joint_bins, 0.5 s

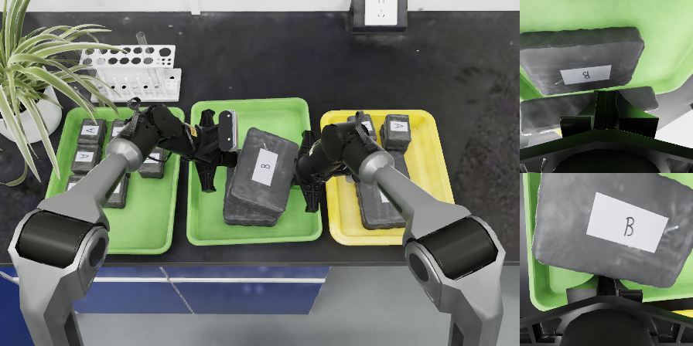R joints 26 120 -90 16 53 104, 398 -58 80, 13 30 -95, 99 2 14, 0. L joints -14 118 -88 -38 51 96, 429 80 115, 20 -54 -82, 98 5 20, 0. Camera -25 6 896, 48 1 -88, 2 -100 -1

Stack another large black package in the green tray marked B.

134 139 131 129 113 130 0 132 134 138 127 118 140 0
